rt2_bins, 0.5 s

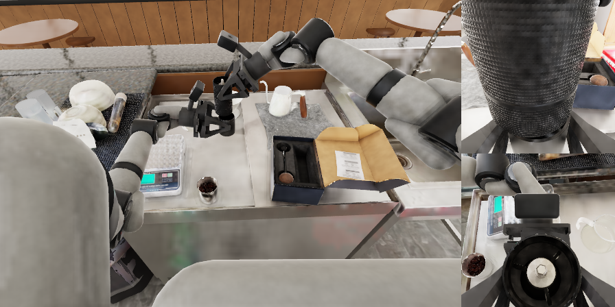R 598 85 237, 2 78 -62, 100 -4 -1, 49. L 593 76 138, -4 -99 -14, -100 3 2, 49. Base. Camera 61 59 550, 70 1 -72, 0 -100 -2

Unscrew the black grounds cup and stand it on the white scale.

0 128 127 128 128 128 128 170 127 127 117 129 129 127 170 128 128 128
